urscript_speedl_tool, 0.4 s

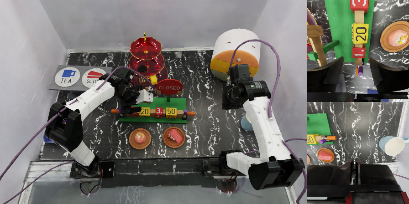R 293 738 412, 5 89 45, 100 0 -9, 5. L -122 838 469, 41 91 7, -2 9 -100, 70. Camera 940, -2 86 51, 100 2 0

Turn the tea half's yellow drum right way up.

speedl(in_tool([0.000, 0.000, 0.000, 0.00, 0.00, 0.00]), a=5) # right
rq_move(244) # right
speedl(in_tool([-0.003, 0.001, 0.003, -0.01, 0.00, -0.01]), a=5) # left
rq_move(65) # left
